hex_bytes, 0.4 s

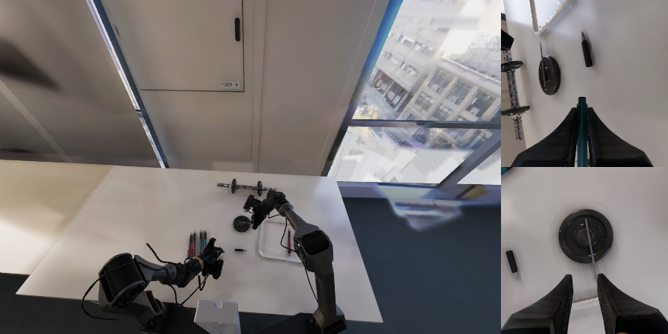R 25 860 493, -38 92 9, 35 5 94, 26. L -133 887 348, 45 64 62, -24 76 -61, 9. Camera 952, 1 71 71, 100 -1 0

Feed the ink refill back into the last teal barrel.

7F78A4874817766673BD58507EA7FF90E831867FFF
